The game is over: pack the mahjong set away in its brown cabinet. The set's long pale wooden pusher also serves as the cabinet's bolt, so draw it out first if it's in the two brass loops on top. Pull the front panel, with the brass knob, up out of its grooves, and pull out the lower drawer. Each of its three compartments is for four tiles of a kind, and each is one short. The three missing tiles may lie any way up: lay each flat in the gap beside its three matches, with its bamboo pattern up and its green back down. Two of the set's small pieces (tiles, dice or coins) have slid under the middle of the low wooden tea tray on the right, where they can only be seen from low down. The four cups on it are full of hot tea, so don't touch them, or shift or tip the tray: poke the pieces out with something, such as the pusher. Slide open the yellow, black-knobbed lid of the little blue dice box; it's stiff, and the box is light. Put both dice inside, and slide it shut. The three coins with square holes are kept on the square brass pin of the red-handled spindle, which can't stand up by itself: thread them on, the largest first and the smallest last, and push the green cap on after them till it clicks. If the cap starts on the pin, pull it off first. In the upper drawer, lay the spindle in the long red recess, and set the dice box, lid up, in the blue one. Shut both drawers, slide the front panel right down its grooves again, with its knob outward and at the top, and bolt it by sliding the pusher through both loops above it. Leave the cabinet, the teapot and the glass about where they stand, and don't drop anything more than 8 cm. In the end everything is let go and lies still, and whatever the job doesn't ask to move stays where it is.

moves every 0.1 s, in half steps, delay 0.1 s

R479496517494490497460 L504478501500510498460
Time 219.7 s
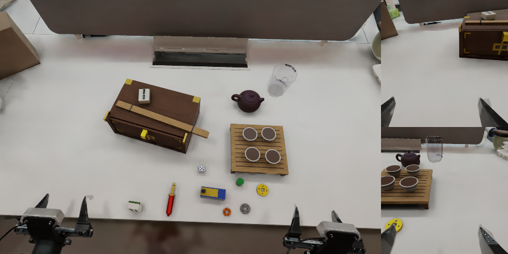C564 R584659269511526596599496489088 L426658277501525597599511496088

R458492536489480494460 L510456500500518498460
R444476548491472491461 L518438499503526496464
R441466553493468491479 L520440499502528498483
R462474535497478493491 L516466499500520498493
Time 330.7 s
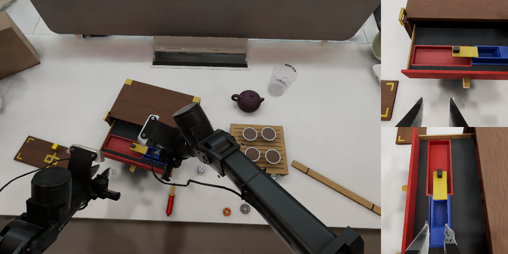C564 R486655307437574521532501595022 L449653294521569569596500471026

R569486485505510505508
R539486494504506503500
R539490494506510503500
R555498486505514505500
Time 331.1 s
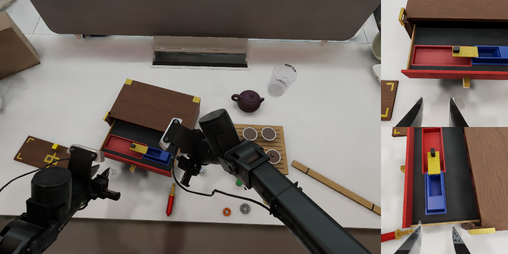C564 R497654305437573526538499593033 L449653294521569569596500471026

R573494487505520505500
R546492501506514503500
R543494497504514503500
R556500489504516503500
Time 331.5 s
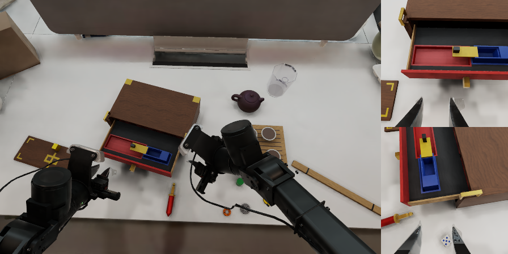C564 R508653302438571534546498589033 L449653294521569569596500471026

R575498487504522503500
R545496497506514503500
R543496497504514503500
R558498491504516503500
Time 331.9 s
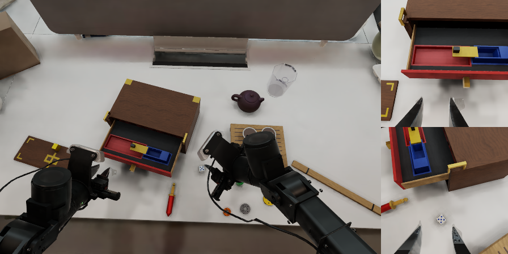C564 R519653299441570541554497584033 L449653294521569569596500471026

R575498487504522503500
R545498495504514503500
R543502495504514503500
R558508491506518503500
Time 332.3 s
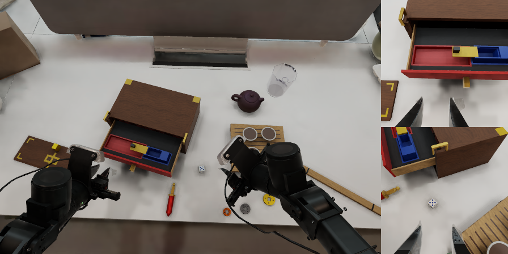C564 R530653296445568548563496578033 L449653294521569569596500471026

R573510487506522503500
R568514491505528505500
R562522494507534505500
R555528497509540506500
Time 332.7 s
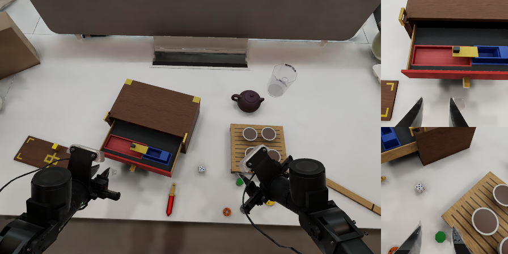C564 R542656293452566557574496567033 L449653294521569569596500471026

R551530498509542506500
R551532500509544507500
R551534500511544508500
R551536500511544508500
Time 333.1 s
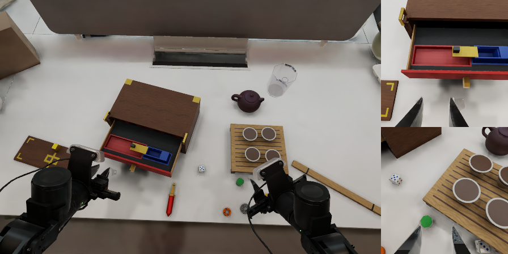C564 R552664290466562570588496546033 L449653294521569569596500471026

R550532502511544508500
R548528502511542506500
R542524503511536506500
R534520501509528506500
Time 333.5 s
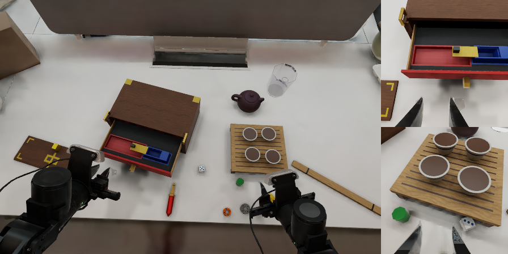C564 R560672289483558580597497522033 L449653294521569569596500471026

R520508503506518503500
R517506505506516503500
R518510503506516503500
R518512499504516501500
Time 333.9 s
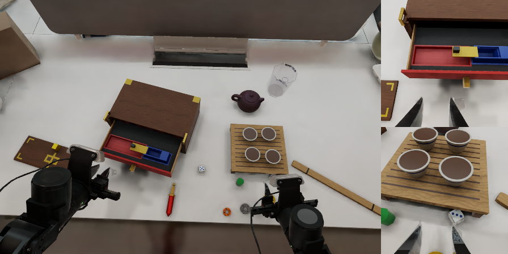C564 R564675288492555583599498511033 L449653294521569569596500471026

R516506501504514501500
R516506501504514503500
R516508501504512503500
R516510501504512501500
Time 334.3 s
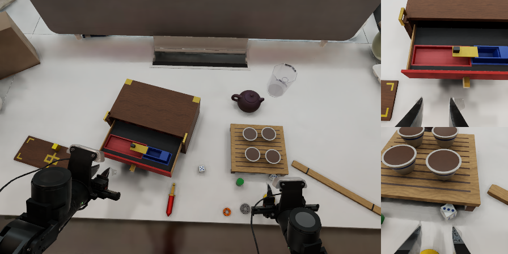C564 R567677288497554584600499504033 L449653294521569569596500471026

R514506502504510501500
R510500504504508501500
R506498503
R504500501
